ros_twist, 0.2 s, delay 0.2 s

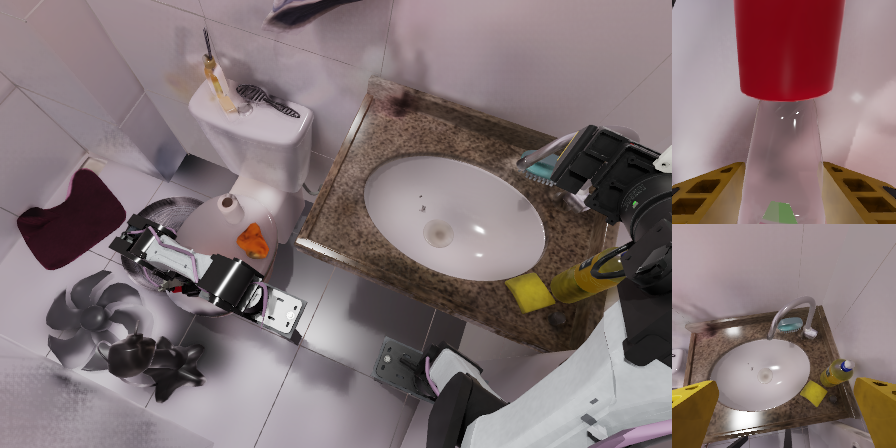R 229 -229 463, 77 -11 -63, -14 -99 0, 94. L 22 507 -474, 2 -3 -100, 81 58 0, 49. Camera -68 -25 814, 33 15 -93, 40 -92 0

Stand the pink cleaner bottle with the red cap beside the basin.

right_twist: {linear: {x: 0.000, y: 0.000, z: 0.000}, angular: {x: 0.00, y: 0.00, z: 0.00}}
right_gripper: {position: 0.094}
left_twist: {linear: {x: -0.005, y: 0.016, z: 0.048}, angular: {x: 0.03, y: -0.01, z: 0.01}}
left_gripper: {position: 0.008}
